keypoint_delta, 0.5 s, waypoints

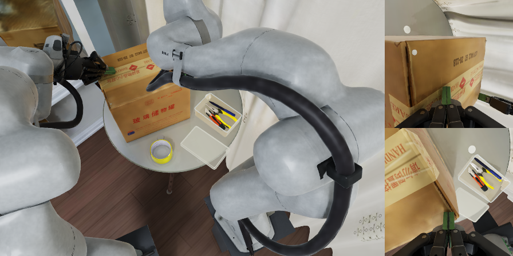R -26 770 580, 0 100 1, 100 0 -4, 4. L -275 771 603, 70 60 39, 52 -80 29, 0. Camera 1055, 0 89 45, 100 0 0

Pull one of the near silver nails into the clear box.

R508437501504499497495499498 L499512498500502500495509497
